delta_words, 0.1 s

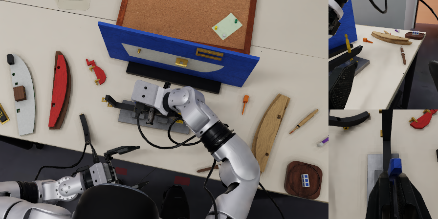R -63 859 249, -70 69 16, 21 -1 98, 8. L -59 845 91, 95 -1 30, 30 1 -95, 81. Camera 940, 0 96 26, 100 0 0

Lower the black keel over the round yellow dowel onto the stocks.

R left 1 down 5 near 1 tipaway 0 close 8 L right 0 open 1
